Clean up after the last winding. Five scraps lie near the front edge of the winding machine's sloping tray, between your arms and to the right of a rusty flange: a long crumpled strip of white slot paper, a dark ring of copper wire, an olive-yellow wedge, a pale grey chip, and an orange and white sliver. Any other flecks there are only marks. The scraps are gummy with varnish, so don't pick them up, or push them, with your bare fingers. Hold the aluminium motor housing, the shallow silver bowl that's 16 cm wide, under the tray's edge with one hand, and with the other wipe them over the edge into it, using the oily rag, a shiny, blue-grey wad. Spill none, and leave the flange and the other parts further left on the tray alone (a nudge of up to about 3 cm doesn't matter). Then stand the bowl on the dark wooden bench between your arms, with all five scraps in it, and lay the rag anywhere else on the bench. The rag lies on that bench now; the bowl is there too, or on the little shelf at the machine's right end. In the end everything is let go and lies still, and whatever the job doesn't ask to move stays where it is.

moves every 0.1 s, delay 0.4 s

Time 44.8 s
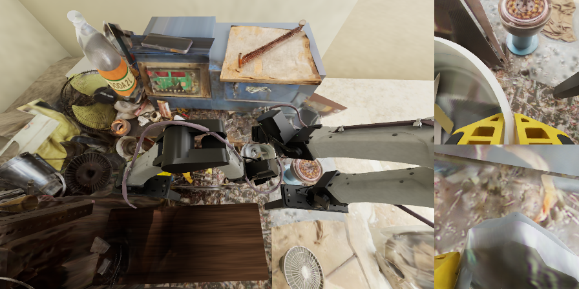C564 R544633332500570571600493507071 L551668299560574529529513405006

R501498514 L493500501500499500495
R503496527 L487500502500497500495
R496499535 L478500504500495501495
R486503536 L471499505500493501495
R475506526498497501490 L469494506500492500495
R469505518499497501490 L472486507500491498495
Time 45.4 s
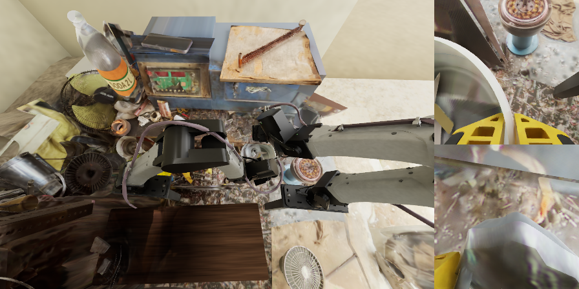C564 R545633335502570571600492505071 L551668299560574529529513405006

R463503510 L474479508500491496495
R458502504499500502490 L474478509501490495495
R456503499500501502490 L471481509501490496495
R456503499502503503490 L467484510500489498495
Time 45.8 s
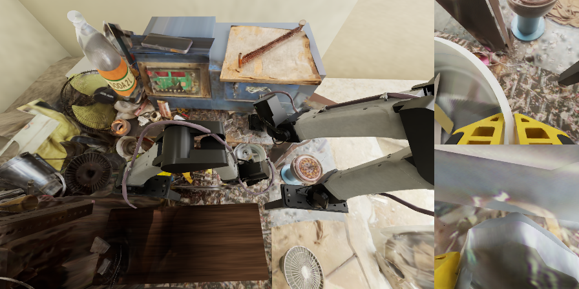C564 R542632346503570571599490505071 L540673299554578531533515407006

R470503498502503502490 L476486508500491498495
R471504497502504501490 L478485510501491497495
R468504496503504501490 L475485510501491497495
R471504497503503501490 L477486510501492497495
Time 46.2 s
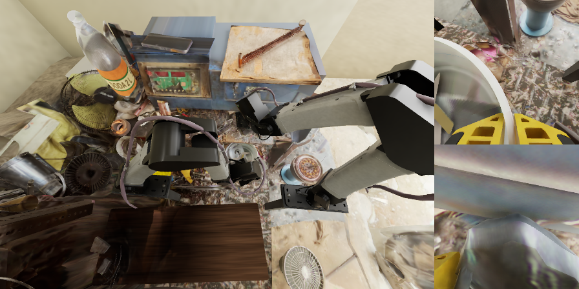C564 R528632349501570571599490508071 L532671300552578535540514409006

R470503498502503502490 L475487510501491498495
R468503500501504501490 L473488510501491498495
R474503500501503501490 L478487509501492497495
R470500504499502503490 L476488510501492497495
